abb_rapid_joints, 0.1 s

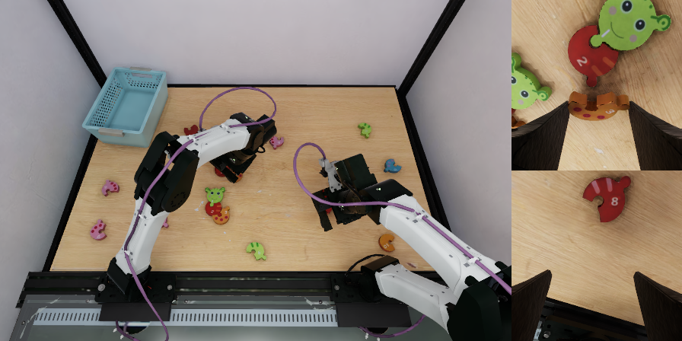R joints 23 61 36 -44 0 0, 180 -230 80, 35 15 -93, 38 -92 0, 88. L joints -41 131 103 -66 -26 -97, 350 61 37, 25 38 -89, 83 -56 -1, 62. Camera -119 -3 849, 50 0 -86, 0 -100 0
T_ROB_R: MoveAbsJ [22.6,60.8,36.1,-43.8,-0.3,-0.1], vmax, fine, tool0;
T_ROB_R: g_MoveTo 88.5;
T_ROB_L: MoveAbsJ [-40.9,130.5,102.8,-66.2,-26.0,-97.4], vmax, fine, tool0;
T_ROB_L: g_MoveTo 62.2;

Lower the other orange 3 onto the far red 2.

T_ROB_R: g_MoveTo 88.7;
T_ROB_L: MoveAbsJ [-40.2,129.3,99.8,-62.4,-26.1,-94.4], vmax, fine, tool0;
T_ROB_L: g_MoveTo 48.6;
